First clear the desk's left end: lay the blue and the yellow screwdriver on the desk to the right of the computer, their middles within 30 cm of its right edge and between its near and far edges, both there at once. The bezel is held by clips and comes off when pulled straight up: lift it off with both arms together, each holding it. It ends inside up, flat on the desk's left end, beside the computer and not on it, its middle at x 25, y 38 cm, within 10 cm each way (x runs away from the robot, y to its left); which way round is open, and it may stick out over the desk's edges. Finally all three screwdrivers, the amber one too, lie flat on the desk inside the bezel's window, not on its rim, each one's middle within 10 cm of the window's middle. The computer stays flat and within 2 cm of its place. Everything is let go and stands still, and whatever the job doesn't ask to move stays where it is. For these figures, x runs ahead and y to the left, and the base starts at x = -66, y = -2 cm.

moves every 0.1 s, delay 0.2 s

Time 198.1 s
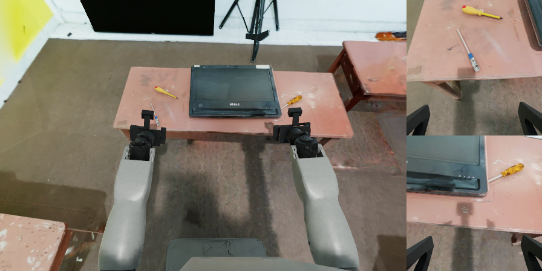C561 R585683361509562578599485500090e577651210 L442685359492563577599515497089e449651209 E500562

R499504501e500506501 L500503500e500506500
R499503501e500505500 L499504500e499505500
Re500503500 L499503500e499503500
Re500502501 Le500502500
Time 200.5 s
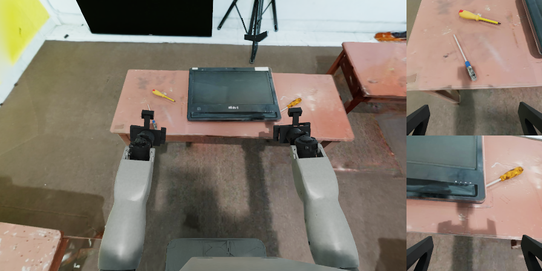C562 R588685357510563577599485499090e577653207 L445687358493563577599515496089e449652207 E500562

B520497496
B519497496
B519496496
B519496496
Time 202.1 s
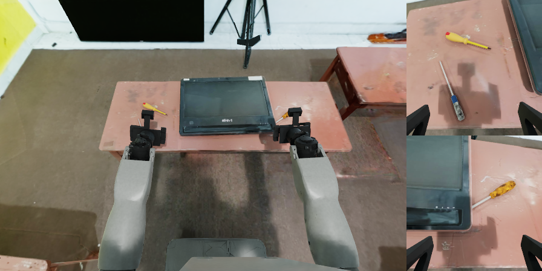C562 R586681358509563578599485500090e578649207 L443683356492563577599515498089e450649205 E500562

B520496496
B520496496
B520497496
B519497496
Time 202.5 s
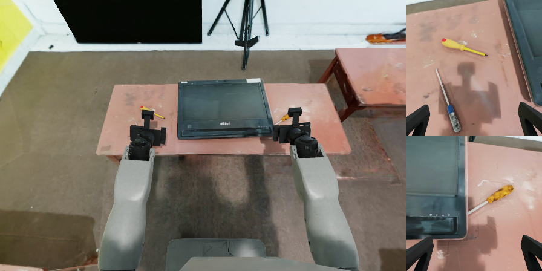C562 R588682361509563578599485500090e579650210 L445684359492563577599515497089e452650209 E500562

B519497496
B519496496
B519496496
B520496496
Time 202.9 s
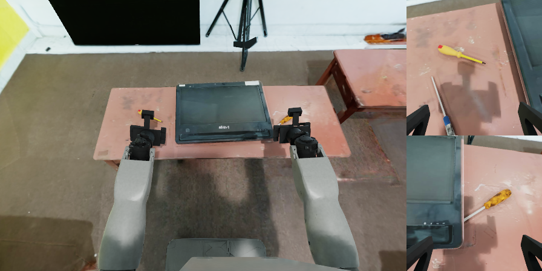C562 R591683362509563578599485500090e582651211 L448685360492563577599515497089e454651210 E500562

B520496496
B520497496
B519497496
B519497496
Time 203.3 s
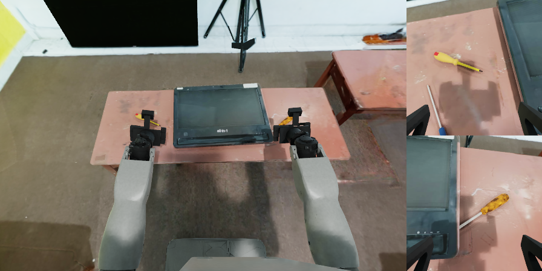C562 R589682359509563578599485501090e581650208 L446684357492563577599515498089e453650206 E500562

B519496496
B519496496
B520496496
B520496496
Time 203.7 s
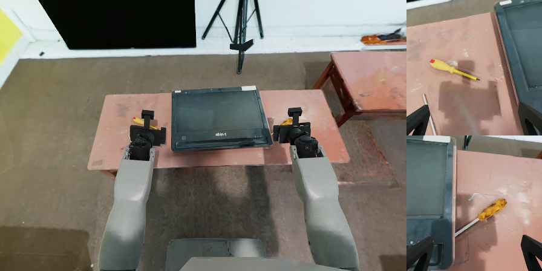C562 R582681363510562577599485499090e572649213 L439683363493563577599515496089e444649212 E500562

B520497496
B520497496
B519497496
B519496496
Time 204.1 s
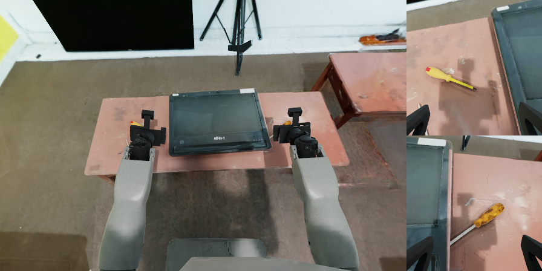C562 R587680363509562578599485500090e578648212 L443682361492563577599515497089e450648210 E500562

B519496496
B519496496
B520496496
B520497496
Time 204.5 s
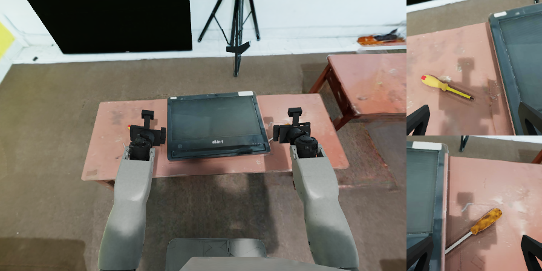C562 R591685364509562577599485500090e581653213 L447687363493563577599515497089e453653212 E500562

B520497496
B519497496
B519496496
B519496496
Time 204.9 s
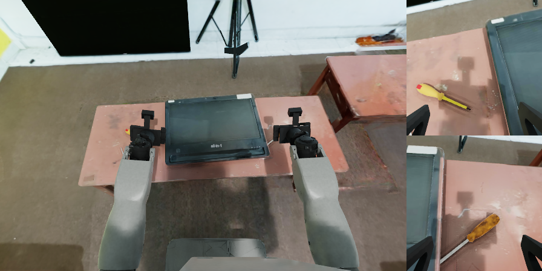C562 R589683360509562577599485500090e580651210 L446685359493563577599515497089e452651209 E500562

B519496497
B520496496
B520497496
B520497496
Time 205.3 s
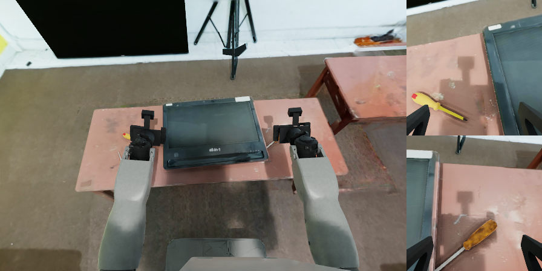C562 R589684361509562578599485501090e581652211 L446686359492563577599515498089e453652209 E500562

B520497496
B519496496
B519496496
B519496496
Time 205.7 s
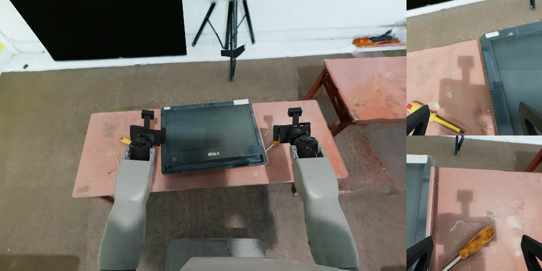C561 R589682359509562577599485500090e580650209 L446684359493563577599515497089e452650208 E500562

B519497496
B520497496
B520497496
B520496496
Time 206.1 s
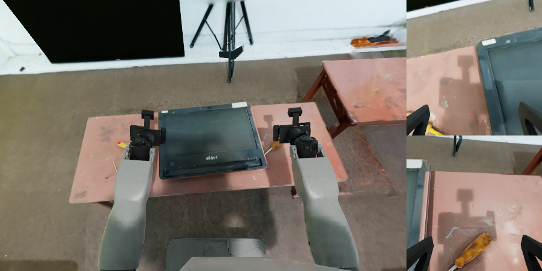C562 R590681360509562578599485500090e581649210 L446683359492563577599515497089e453649208 E500562

B520496496
B519496496
B519496496
B519497496
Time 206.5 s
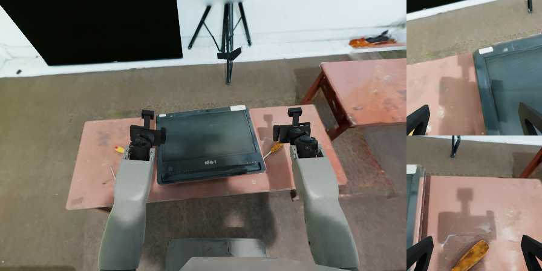C562 R586683363508562578599485501090e579651212 L443685360491563577599515498089e451651209 E500562

B519497496
B520497496
B520497496
B520496496
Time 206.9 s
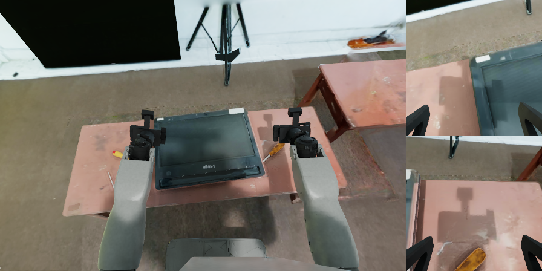C562 R588682360509562578599485500090e579649210 L444684359492563577599515497089e451649208 E500562

B520496496
B519496496
B519496496
B519497496
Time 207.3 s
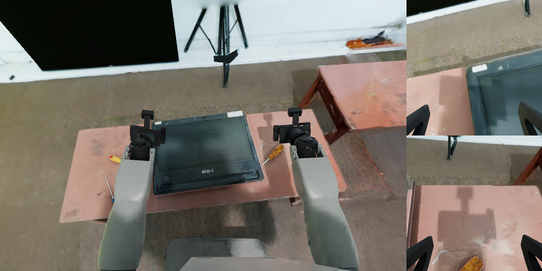C561 R586682361509562577599485500090e577650210 L443684360493563577599515497089e449650209 E500562

B519497496
B520497496
B520497496
B520496496
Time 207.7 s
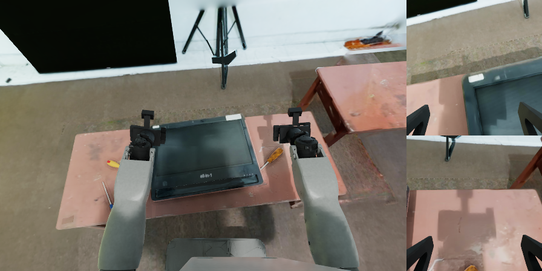C562 R589684358510562577599485499090e579652207 L445686357493563577599515496089e451651207 E500562

B520496496
B519496496
B519497496
B519497496
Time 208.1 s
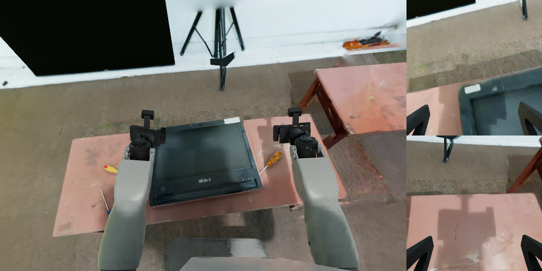C561 R589684362509562577599485500090e580652211 L446686361493563577599515497089e452651210 E500562

B519497496
B520496496
B520496496
B520496496
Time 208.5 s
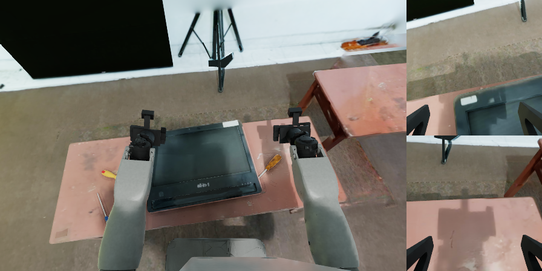C562 R591679358510562577599485499090e580647208 L448681359493563577599515496089e453647208 E500562

B520497496
B520497496
B519497496
B519497496
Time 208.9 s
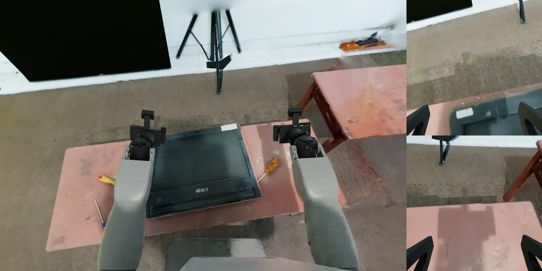C562 R591683361509562578599485500090e582651210 L448685360492563577599515497089e455651209 E500562

B519496496
B519496496
B520496496
B520497496
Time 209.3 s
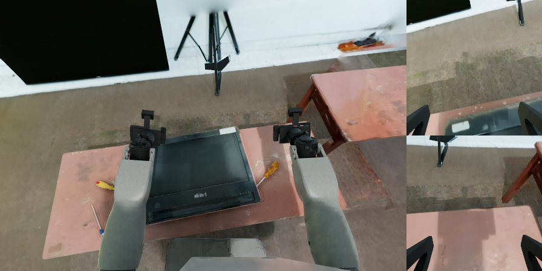C562 R586684358509562578599485500090e578652208 L443686357492563577599515497089e450652206 E500562

B520497496
B520497496
B519497496
B514497498
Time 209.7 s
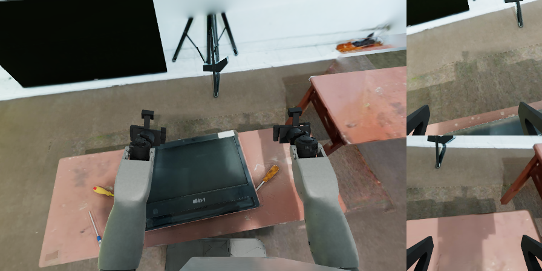C562 R588682360509562578599485500090e578650209 L444684359492563577599515497089e451650208 E500562

B509498499
B505499500
hold
hold
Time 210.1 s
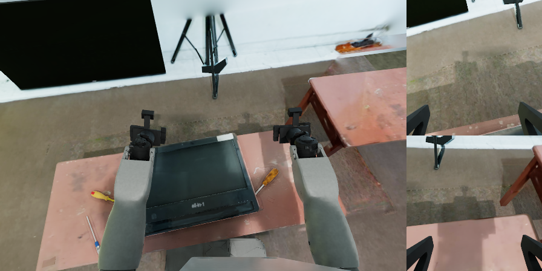C561 R586684366509562578599485501090e578652215 L442686363492563577599515498089e450652213 E500562

hold
hold
R506500495500498502466 L497502492498499497460
R512499489499496503466 L493504483497499494460
R519498482499495503481 L488506473496498491467
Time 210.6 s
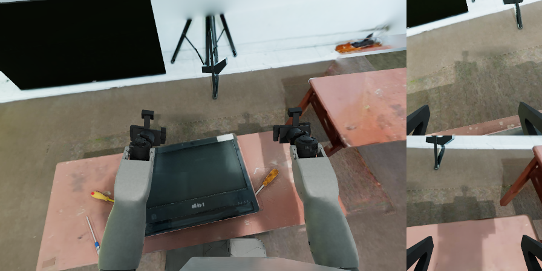C561 R585684365508563578599486501082e579652214 L442686363492564577599515498082e450652212 E500562

R526498479499496503500 L486511465494498490488
R526498476498495504500 L485514457492497489500
R524498475498493505500 L484513454492496489500
R527497473498492505500 L481513449491495489500
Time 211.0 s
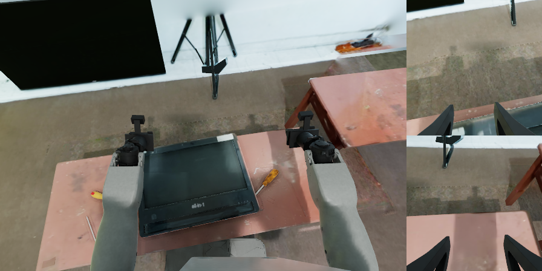C561 R592682359498564577599492509055e587650209 L437686354499568573600502500041e449651206 E500562

R532496472498493505500 L481515445490494489500
R533496471498492505500 L479516440490493491500
R530496471499492506500 L478517437490492492500e497491456
R530497470498492506500 L477518433490490493500e472483447
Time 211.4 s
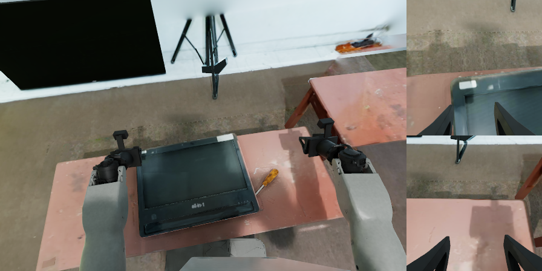C561 R603679349484565575598502519055e600646200 L428689335504576565599487509041e449649194 E500562

R531497470498492506500e539480478 L473519431489490496500
R530497470498492505500e539478479 L467517428488490501500
R532497470498492505500 L466516428488489503500e481475450
R531499471497492505500 L473517430488489503500e493477454
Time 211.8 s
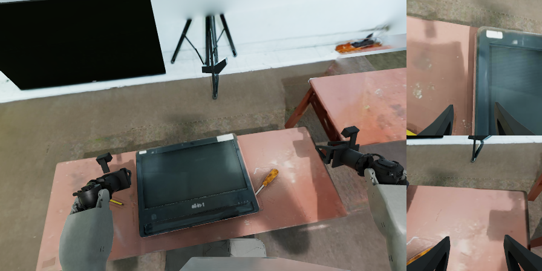C561 R613675338468563571594513531055e614639192 L419694312503583556595480525041e444643176 E500562

R528500473497493505500 L475517432488489503500
R526499476498494504500 L475517433489488503500
R523499477498494505500 L475518433490488503500
R520500479498494505500 L481524438491491502500e499478467
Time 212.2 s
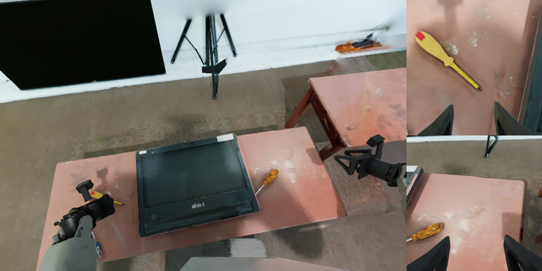C561 R625673327456561565589521541055e626630186 L406699286490590542590490543041e440635160 E500562

R520500481499495504500 L483527444493493501500e487475469
R518499484499496503500 L481527455495497502500
R515501485498497502500 L480528460496498502500
R512501487499497502500 L488525470
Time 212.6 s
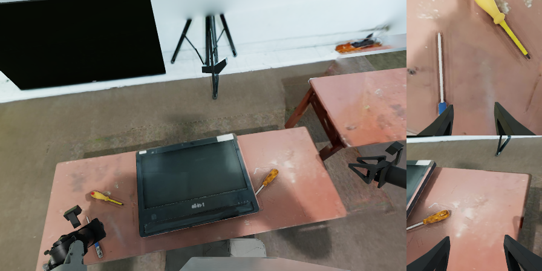C561 R633671319446559561584528547055e632625183 L399706265483593532584496554041e442627149 E500562

R510500489499497503500 L491522475e484487489
R507502494 L494513485e486491493
R504502498 L496505492
L498502497
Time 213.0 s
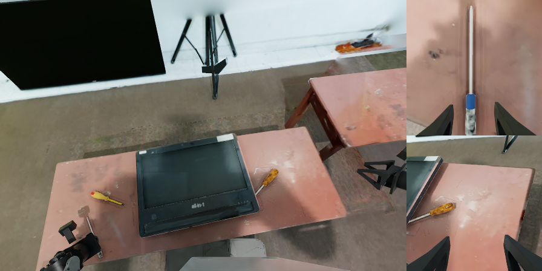C561 R637671315442558557581531550055e636622182 L394715255482594529583498556041e438623145 E500562

L500502497
L500502497
L500502497
L500502499
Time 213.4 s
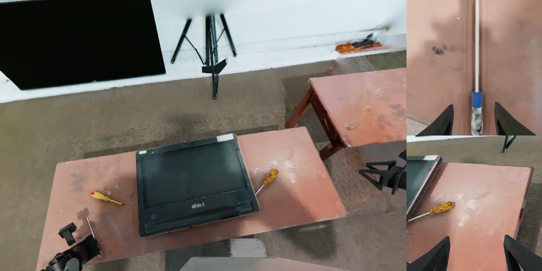C561 R638671315442558557581531550055e636621182 L393716254482594528583499556041e436622144 E500562

hold
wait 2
L502503498
L504504497
L505505495
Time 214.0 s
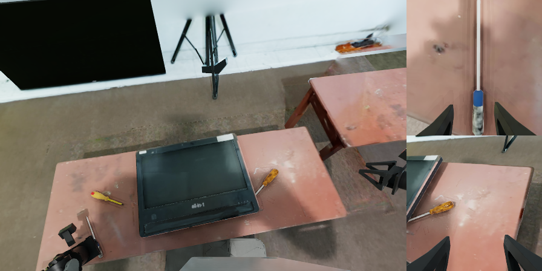C561 R638671315442558557581532550055e636621182 L393716253482594528583499556041e436621144 E500562

L507506495
L508507495
L505505496
L504506496e495498498
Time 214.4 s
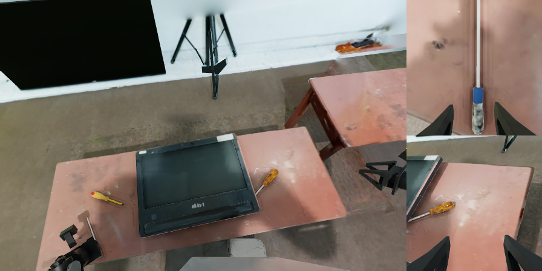C561 R638671315442558557581532550055e636621182 L395717252481594528583500556041e436621143 E500562

L504507496e495498498
L505508496
L502507497
L502508496
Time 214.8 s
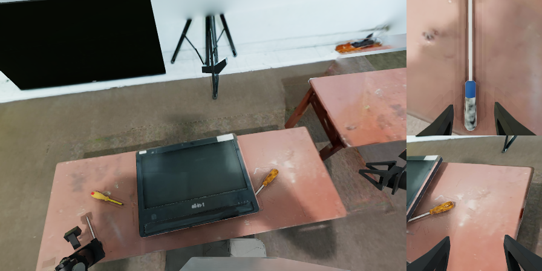C561 R638671315442558557581532550055e636621182 L397718251482594529583498556041e437620142 E500562

L503507496
L502507498
L501509499
L502511499
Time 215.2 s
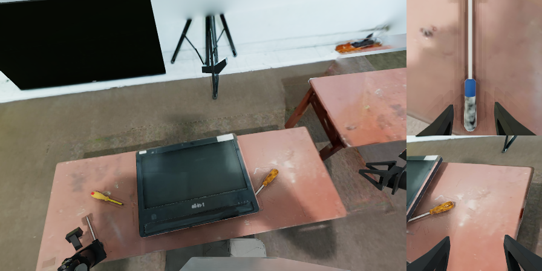C561 R638671315442558557581532550055e636621182 L397720251482594529583499556041e437620142 E500562

L501510501
L501508503
L501506504
L501504506
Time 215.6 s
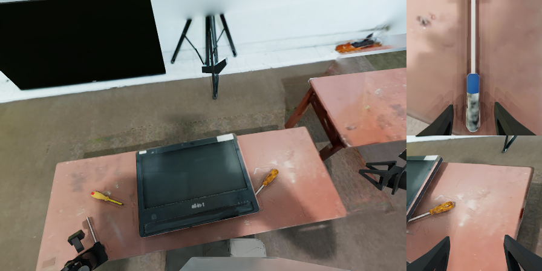C561 R638671315442558557581532550055e636621182 L398723248482594528583499556041e437620142 E500562

L500504507
L500505508
L500505508
L500504510
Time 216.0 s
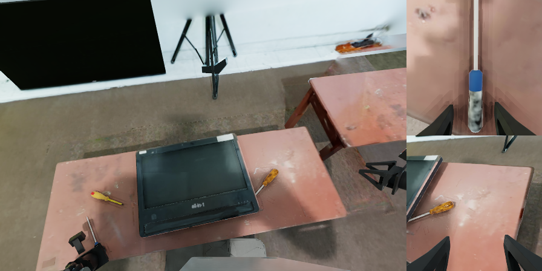C561 R638671315442558557581532550055e636621182 L398725247482594527583500556041e437620142 E500562

L500500500500500500500
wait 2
L500502501
L500501501
hold
L500501501500500500460
L500501501500500500460
L501501501500500500475
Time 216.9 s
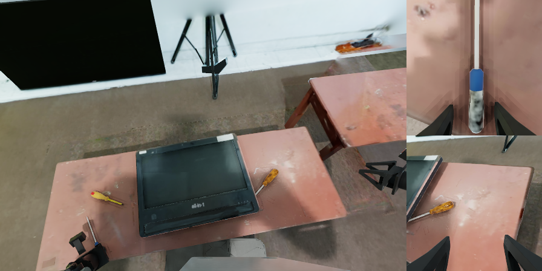C561 R638671315442558557581532550055e636621182 L398725247481594527583500556033e437620142 E500562

L500501501500500500488
L500501501500500500488
L500501501500500500488
L500489501
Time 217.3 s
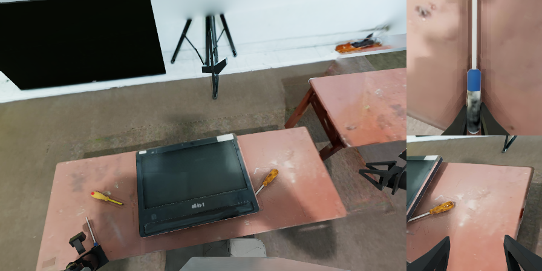C561 R638671315442558557581532550055e636621182 L398725247481594527583500556013e437620142 E500562

L500477500
L500461500
L500454495
L514451503499504500490
L526450513500507500490
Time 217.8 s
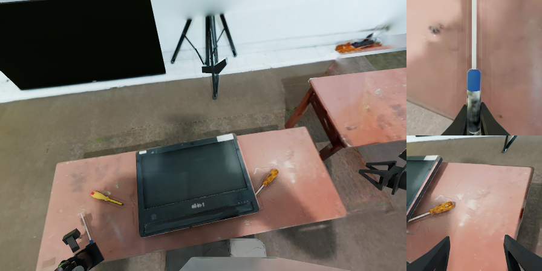C561 R638671315442558557581532550055e636621182 L397714249481594528583500556013e437618140 E500562

L542467530501511499490
L551486538500514499490
L556498544500516499490e472517525
L549494553502515501490e464521534
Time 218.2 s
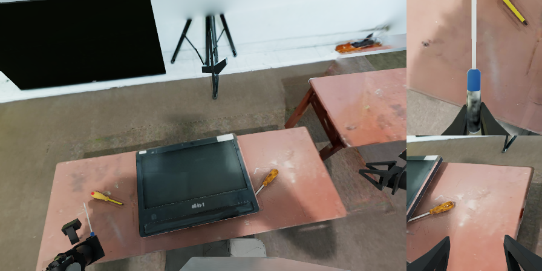C561 R638671315442558557581532550055e636621182 L410697255485595529589500546013e437616138 E500562

L547493555502517502490
L549492557503517501490
L550493555503515500490
L550495553502515500490e462523559
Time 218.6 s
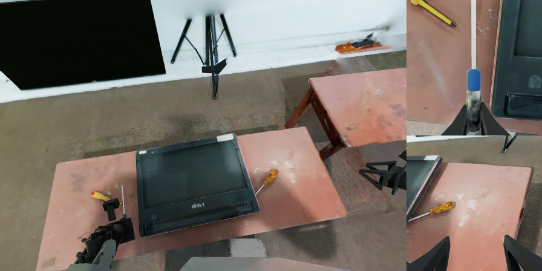C561 R638671315442558557581532550055e636621182 L432698271492595530597500526013e427623150 E500562

L548494555502517501490e457521569
L546494558503517502490e461521578
L555493562503518501490e468522588
L565494565502520501490e472521600
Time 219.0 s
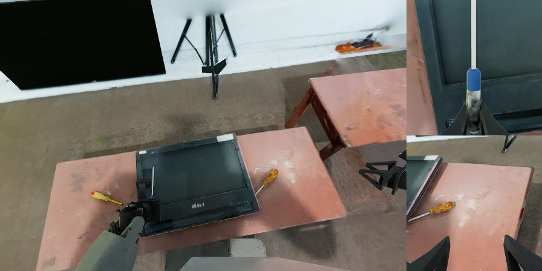C561 R638671315442558557581532550055e636621182 L452696287500595532600498507013e418631168 E500562

L571494571502522501490e475519614
L578493578502525502490e478515630
L585493584503527502490e481510645
L594493590503530503490e487504661
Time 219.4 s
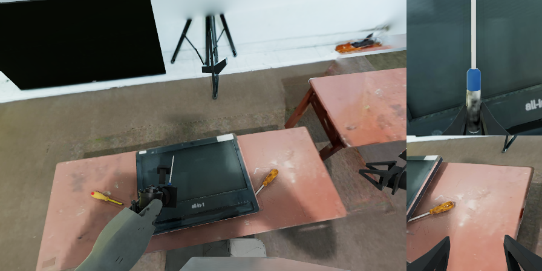C561 R638671315442558557581532550055e636621182 L469696300507594532600496492013e412636188 E500562

L606493593503534503490e495497675
L616493598503537504490e503489690
L626494601503541504490e513479703
L637494604503544505490e524469716
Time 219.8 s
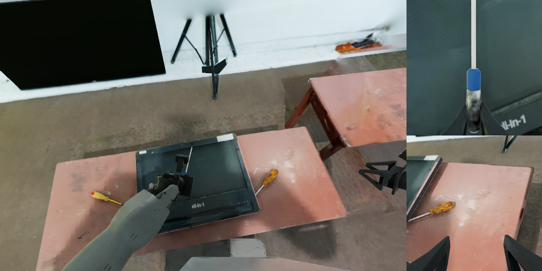C561 R638671315442558557581532550055e636621182 L481696308512594532598494480013e411639204 E500562

L648496605503548505490e537457726
L659497607504552506490e553447735
L670499609504556507490e572438740
L681501611505560508490e592428744
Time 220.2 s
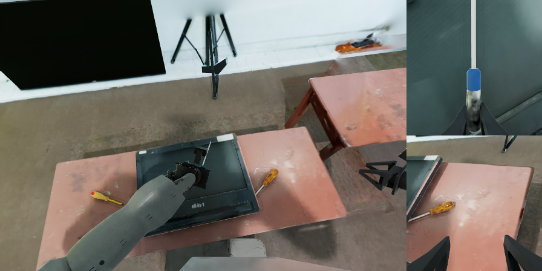C561 R638671315442558557581531550055e636621182 L496695316519594530594492468013e411639221 E500562

Re500502499 L691504612506564508490e612419745
R500496502e501505499 L676506608506561509490e609420733
Re502507498 L683512611507564510490e630413732
R500502500e503506498 L682527611508565511490e647411720
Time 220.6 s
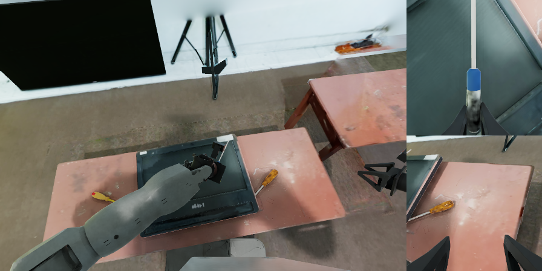C561 R637674310442558557581532549055e633623178 L510697317526593527589488455013e411639235 E500562

Re503505497 L680539612509566512490e664412707
Re504505496 L662538611510562513490e657417690
Re506507495 L647555609511558514490e660429668
Re507509495 L631571607512555514490e663442645
